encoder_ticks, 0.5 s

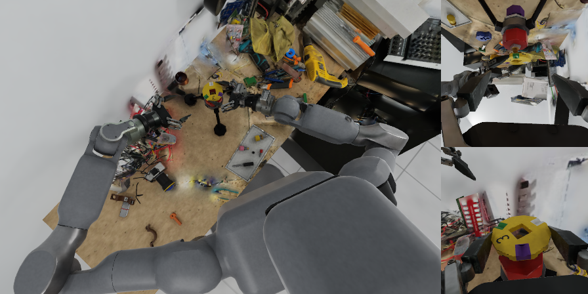R joints -52 42 -9 114 41 -12 -2, 486 -7 205, 65 71 -27, 74 -68 0, 81. L joints -28 -19 75 -105 122 -8 -41, 459 121 265, 22 -80 -56, 97 24 5, 87. Camera 172 95 1094, 11 -5 -99, -39 -92 0
1454,2528,1950,3346,2512,1911,2024,81,1730,1832,2900,849,3436,1953,1583,87

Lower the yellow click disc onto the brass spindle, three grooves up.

1448,2536,1938,3322,2497,1934,2016,40,1730,1832,2900,849,3436,1953,1583,88
